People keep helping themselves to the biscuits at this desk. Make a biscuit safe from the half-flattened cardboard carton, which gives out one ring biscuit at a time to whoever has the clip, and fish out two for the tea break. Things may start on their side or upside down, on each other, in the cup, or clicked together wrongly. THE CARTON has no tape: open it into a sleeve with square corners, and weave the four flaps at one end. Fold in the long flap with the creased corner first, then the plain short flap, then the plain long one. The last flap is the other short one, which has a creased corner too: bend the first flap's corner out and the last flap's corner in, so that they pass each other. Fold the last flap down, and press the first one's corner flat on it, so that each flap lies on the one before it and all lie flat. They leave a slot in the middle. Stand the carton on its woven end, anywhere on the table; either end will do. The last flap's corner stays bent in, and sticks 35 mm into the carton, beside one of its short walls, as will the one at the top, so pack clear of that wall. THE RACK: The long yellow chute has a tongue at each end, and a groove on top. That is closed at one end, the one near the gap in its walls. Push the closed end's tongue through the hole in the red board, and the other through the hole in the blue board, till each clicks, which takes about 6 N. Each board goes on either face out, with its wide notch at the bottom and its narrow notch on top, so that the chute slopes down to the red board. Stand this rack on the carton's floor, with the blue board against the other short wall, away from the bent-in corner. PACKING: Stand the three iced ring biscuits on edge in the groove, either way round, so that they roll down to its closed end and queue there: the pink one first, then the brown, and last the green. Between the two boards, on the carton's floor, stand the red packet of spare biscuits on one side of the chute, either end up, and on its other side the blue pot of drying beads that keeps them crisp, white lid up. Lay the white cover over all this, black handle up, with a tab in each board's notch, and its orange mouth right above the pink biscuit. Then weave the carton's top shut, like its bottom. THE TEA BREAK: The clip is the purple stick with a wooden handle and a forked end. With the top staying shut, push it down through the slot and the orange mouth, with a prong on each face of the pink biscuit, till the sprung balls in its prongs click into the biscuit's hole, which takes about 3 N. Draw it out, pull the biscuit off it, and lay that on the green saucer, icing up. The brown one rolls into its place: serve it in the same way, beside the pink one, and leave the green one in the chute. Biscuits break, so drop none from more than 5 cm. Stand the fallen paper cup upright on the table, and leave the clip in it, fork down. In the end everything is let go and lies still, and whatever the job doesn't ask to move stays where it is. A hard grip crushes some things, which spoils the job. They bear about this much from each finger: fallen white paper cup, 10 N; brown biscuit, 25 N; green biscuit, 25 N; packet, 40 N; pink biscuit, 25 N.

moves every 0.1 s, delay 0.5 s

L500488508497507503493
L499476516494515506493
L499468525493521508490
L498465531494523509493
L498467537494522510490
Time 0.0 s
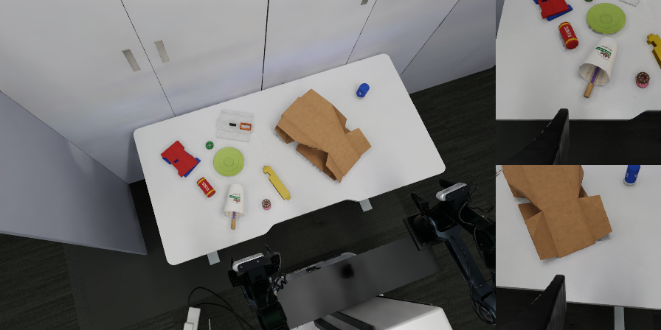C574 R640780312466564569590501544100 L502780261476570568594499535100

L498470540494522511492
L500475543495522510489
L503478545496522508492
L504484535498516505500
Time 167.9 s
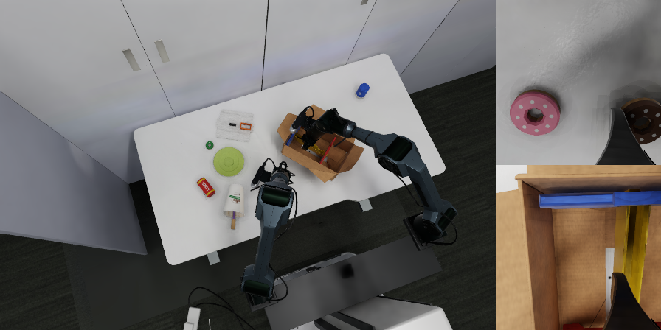C574 R558840374485598508551501586029 L528862327500600501543499590033

L503501504500500499517
L503500504501500500510
L502499503
hold
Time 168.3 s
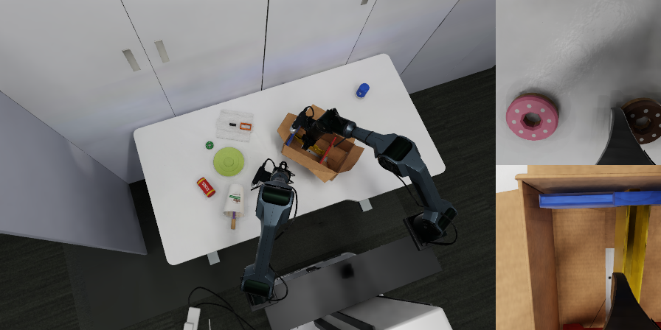C574 R558840374485598508551501586029 L529863327500600501543499590033

hold
hold
hold
hold
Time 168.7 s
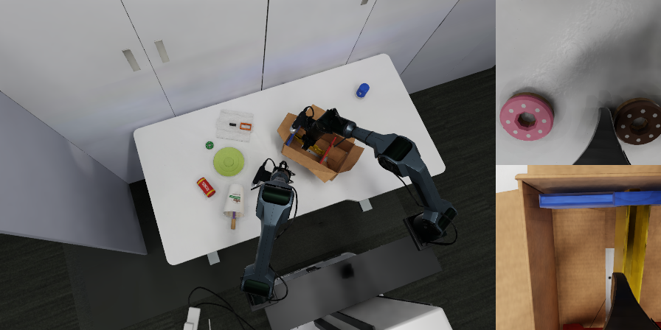C574 R558840374485598508551501586029 L529863328500600501542499591049

hold
hold
hold
L500487499
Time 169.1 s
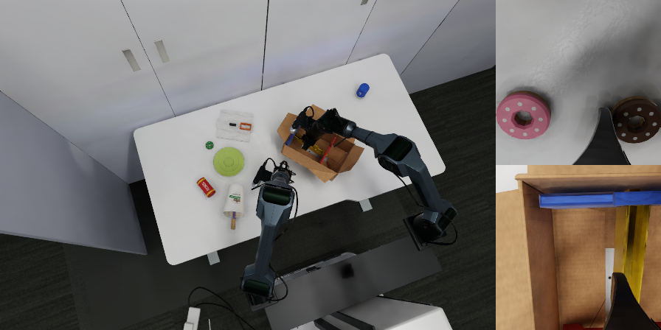C574 R558840374485598508551501586029 L529863328500600501542499591049

L500474499499499500500
L496467494499497500505
L493466489499496499505
L486476477499491499500
L482486472499487499500
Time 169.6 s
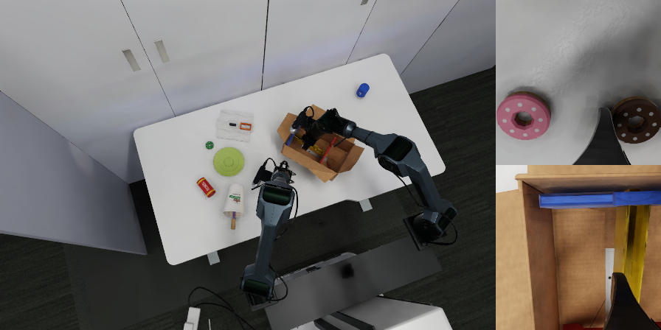C574 R558840374485598508551501586029 L529863328500600501542499591049

L482493472499486499500
L486495479501488499500
L489495485502490499500
L492495488502492499500
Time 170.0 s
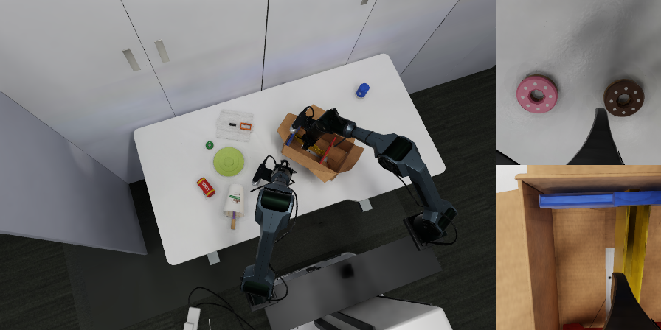C574 R558840374485598508551501586029 L528852326500600502541499591053

L493496490502493499500
L493497492501494499500
L494497493501495499500
L494497493501495500500
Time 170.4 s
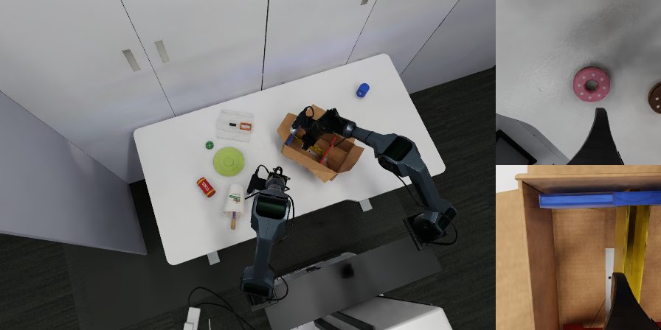C574 R558840374485598508551501586029 L523850318499600499529501596053

L495497493501495500500
L495498493501495499500
L496498496502497499500
L497498499
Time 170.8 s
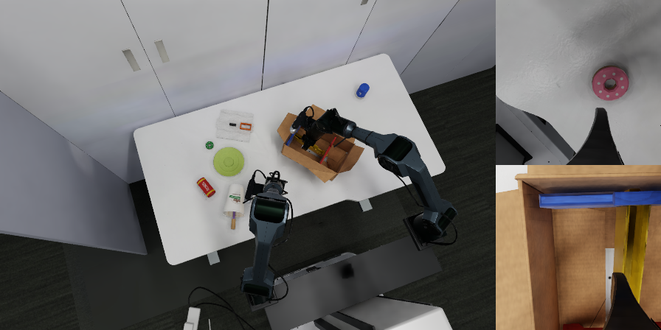C574 R558840374485598508551501586029 L521850314500600499523501597053

L498499500
L498499500
L498499500
L498499500
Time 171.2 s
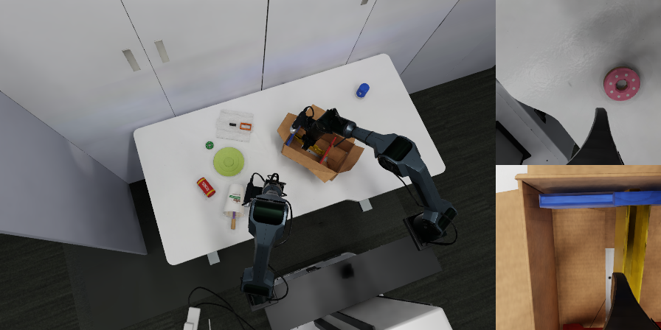C574 R558840374485598508551501586029 L520849311500600499520501598053

hold
hold
hold
hold
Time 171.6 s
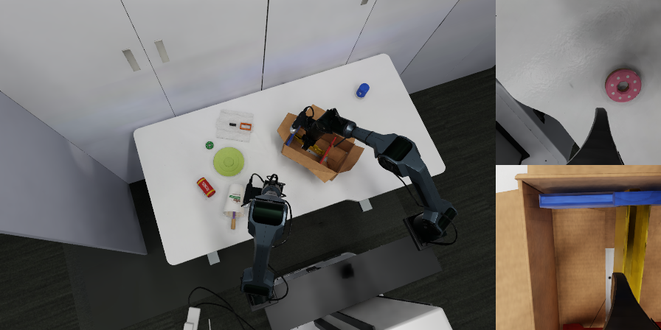C574 R558840374485598508551501586029 L520849311500600500519500598053

hold
hold
L501513500
L501523499
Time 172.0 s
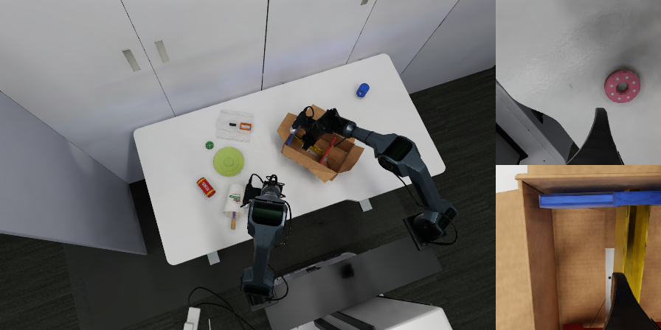C574 R558840374485598508551501586029 L520849311500600501518499598053

L500528499
L500525499
L499522500
L499514501
L500513502
L500512503
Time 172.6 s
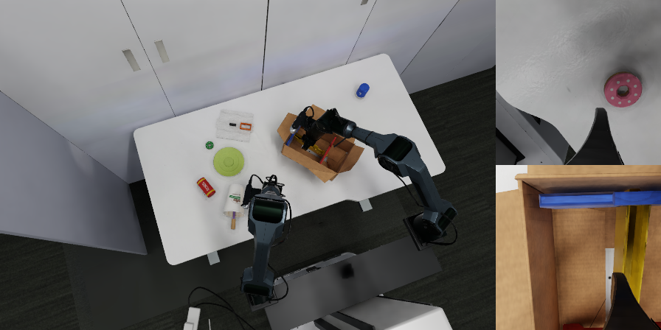C574 R558840374485598508551501586029 L520852312501600501517499598053

L500513503
L500509503
L500509503
L500510502
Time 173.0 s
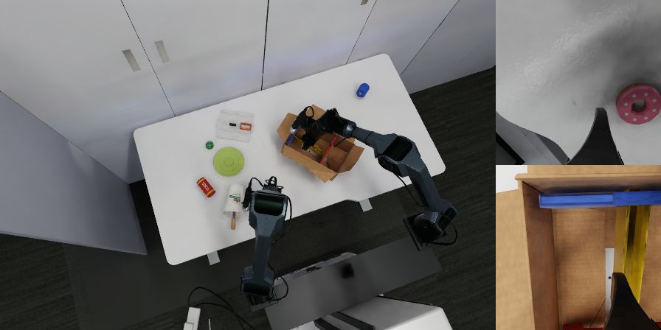C574 R558840374485598508551501586029 L520859310501600501517499599053

L500511502
L500511502
L500508502
L500505503
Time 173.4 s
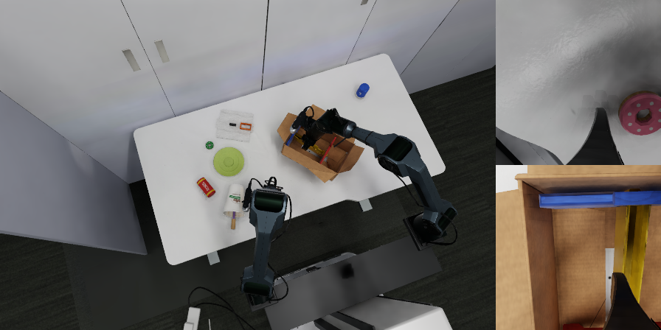C574 R558840374485598508551501586029 L520861311501600501517499599053

L500504502500501501495
L500504502500501501495
L500504502500501500492
L501504502500502500492
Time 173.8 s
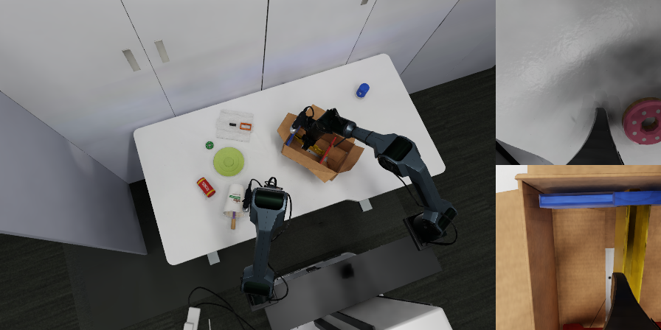C574 R558840374485598508551501586029 L520864311501600501516499599053

L501504503500502500492
L501504503500501500492
L501504504501501500492
L502504504501501500492
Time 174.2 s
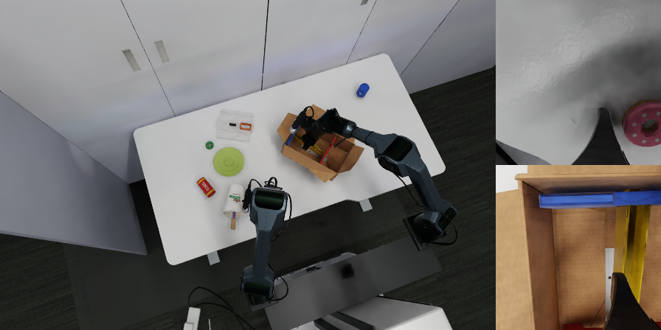C574 R558840374485598508551501586029 L519864310500600501515499599048

L502504504501501500492
L502504504501501499492
L502504503501500499495
L502504503501501500495
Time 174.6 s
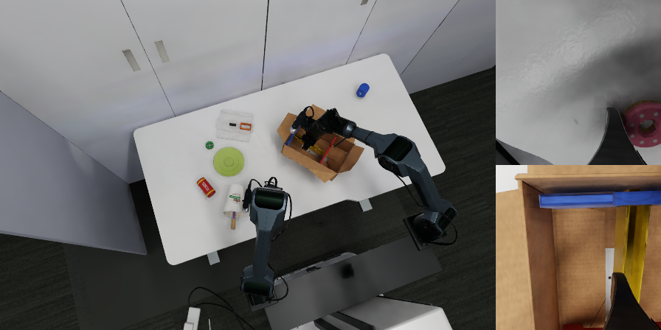C574 R558840374485598508551501586029 L519864310500600500516500599037

L502504503501500500506
L502504503
L502504503
L502504503
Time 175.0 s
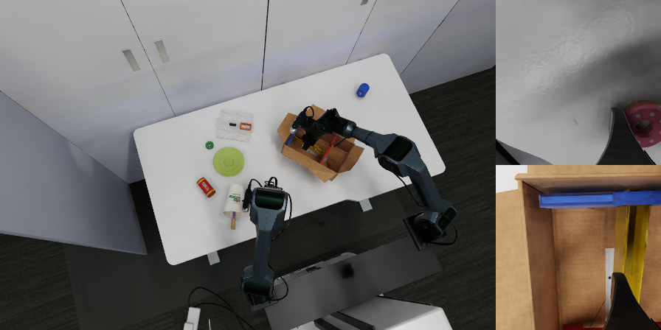C574 R558840374485598508551501586029 L519864310500600500517500599033

L502504503
L502504503
L502504503
L502504503
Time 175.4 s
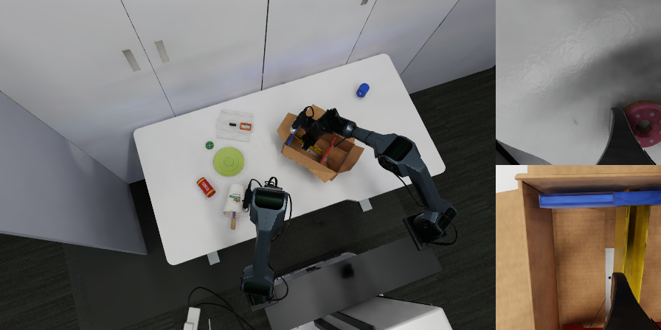C574 R558840374485598508551501586029 L519864310499600500517500599033

L502504503
L502504503
L502504503
L502504503
L502504503
R495495508504505504500 L502504503
R489490515509510508500 L502504503
R484483521513514513500 L502504503
R480478524515515516500 L502504503
R477474521514514518500 L502504503
R476472519513513520500 L502504503
R476469516512511521500 L502504503
R476467514511510522500 L502504503
